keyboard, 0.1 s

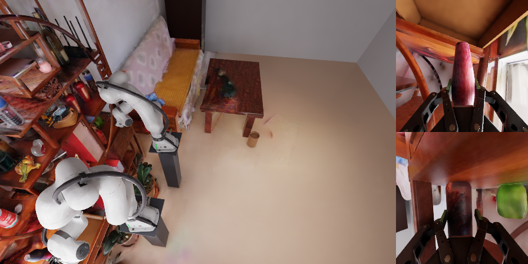R -787 1289 1288, -64 34 69, -74 0 -67, 74. L -817 1239 149, -82 57 6, 11 26 -96, 61. Camera 1499, 0 78 63, 100 0 0

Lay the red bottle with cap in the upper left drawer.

L> d7 f4 w3 i4 q1 l2 x40
